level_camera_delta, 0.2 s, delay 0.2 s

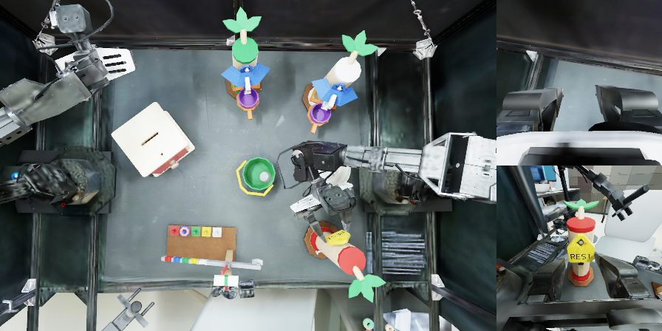R 235 670 -127, 39 19 -90, -92 -1 -40, 53. L -309 648 295, -12 77 63, 98 1 18, 34. Camera 852, 3 100 6, 100 -3 0

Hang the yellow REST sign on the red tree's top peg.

R505499489500496496488 L500500500500500500501
